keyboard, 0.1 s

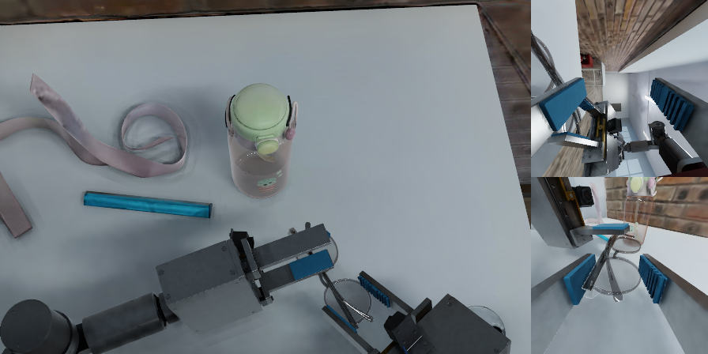R 99 797 231, -64 30 71, 74 -2 68, 50. L 58 734 269, 94 -13 33, -13 -99 -3, 74. Camera 870, 0 90 44, 100 0 0

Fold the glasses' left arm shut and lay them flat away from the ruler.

R> d1 r1 w2 x43 L> a4 r7
